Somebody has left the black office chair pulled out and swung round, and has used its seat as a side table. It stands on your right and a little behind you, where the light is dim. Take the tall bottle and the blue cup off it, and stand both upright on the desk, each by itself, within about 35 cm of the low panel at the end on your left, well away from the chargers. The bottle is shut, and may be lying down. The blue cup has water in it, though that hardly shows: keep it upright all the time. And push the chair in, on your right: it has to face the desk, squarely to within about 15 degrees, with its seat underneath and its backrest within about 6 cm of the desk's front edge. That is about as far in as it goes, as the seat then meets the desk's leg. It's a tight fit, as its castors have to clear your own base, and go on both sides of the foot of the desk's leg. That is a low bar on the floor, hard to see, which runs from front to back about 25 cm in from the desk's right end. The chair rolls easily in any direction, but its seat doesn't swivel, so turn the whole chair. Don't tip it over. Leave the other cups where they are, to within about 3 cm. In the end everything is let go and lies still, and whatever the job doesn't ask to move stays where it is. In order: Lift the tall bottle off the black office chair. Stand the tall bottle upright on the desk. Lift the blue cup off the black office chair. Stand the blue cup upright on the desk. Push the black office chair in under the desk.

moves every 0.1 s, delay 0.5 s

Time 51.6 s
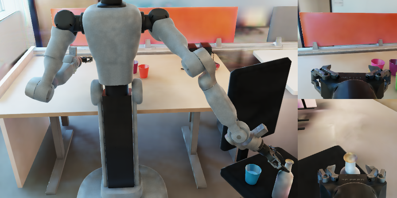C529 R657733515580560493490500400081e545617538 L392678719506521598600503493102e373657554

R502501499500500500460
R501500500500500500460
R500500500500500500460
R500500500500500500460
R500500499500500500460
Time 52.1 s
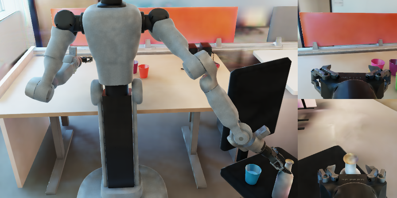C529 R659735515580560493490500400081e547620540 L392678719506521598600503493102e373657554

R500500500500500500470
R500500500500500500471
R500500500500500500471
hold
hold
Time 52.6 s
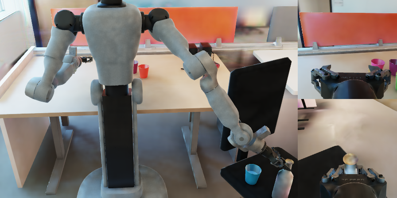C529 R659735515580560493491500400031e547620540 L392678719506521598600503493102e373657554

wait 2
R500497500
R500493500
R498485500500499500490
R497477499499498499490 Le491497502
R492469499499495499472 Le489497502
R488464500500492499472
R491472499500494499472
R489473498499493499490
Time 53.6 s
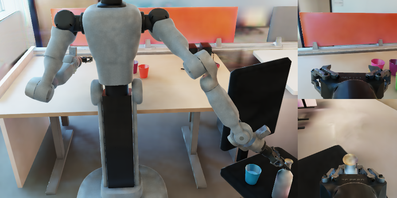C529 R658733516579561494492501400029e546616539 L392678719506521598600503493102e373657554

R485470504499489499490
R483468501499489499490
R481468497499490499490
R479468500500488498490
R479468501500487498490e481479495 Le494498501
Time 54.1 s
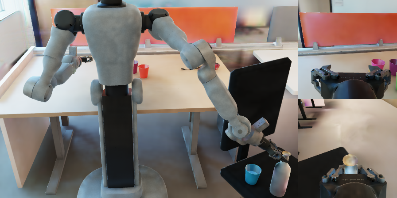C529 R652721516579561503503501400029e542604534 L392678719506521598600503493102e371656555

R489479497499493499490 Le493498501
R489478499499493499490
R483473506500488499490
R480471503500488499490
R480473503499488498490
